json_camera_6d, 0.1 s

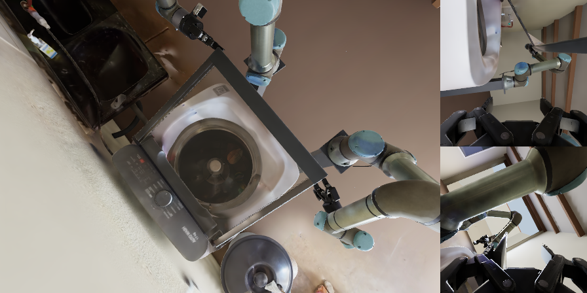R -9 -368 917, 71 66 -25, -39 7 -92, 88. L 453 151 1131, -43 -90 12, 13 -19 -97, 88. Camera 1806, 0 -18 -98
{"right": {"position": [-0.009, -0.368, 0.917], "rotation": [0.590, -0.745, -0.311, -0.392, 0.072, -0.917], "gripper": 0.088}, "left": {"position": [0.453, 0.151, 1.131], "rotation": [-0.894, 0.403, -0.196, 0.127, -0.191, -0.973], "gripper": 0.088}}

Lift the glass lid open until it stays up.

{"right": {"position": [-0.013, -0.366, 0.904], "rotation": [0.579, -0.745, -0.331, -0.409, 0.086, -0.908], "gripper": 0.088}, "left": {"position": [0.453, 0.151, 1.131], "rotation": [-0.894, 0.404, -0.195, 0.126, -0.191, -0.973], "gripper": 0.088}}
